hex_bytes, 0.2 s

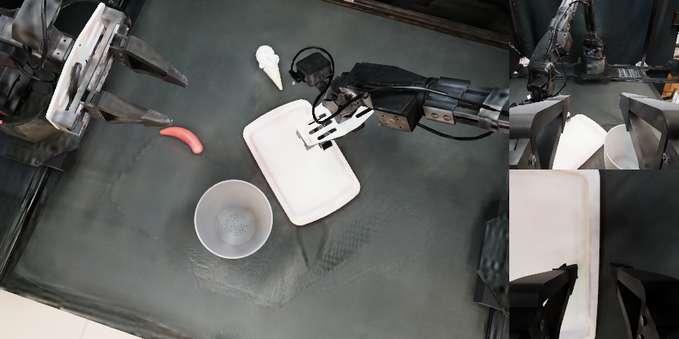R 145 715 238, 0 100 0, 87 0 49, 30. L -99 431 192, 94 12 -31, -30 -4 -95, 45. Camera 734, 0 97 24, 100 0 0

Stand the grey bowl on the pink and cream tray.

802808790800800800827744816A0881445D7CF46C
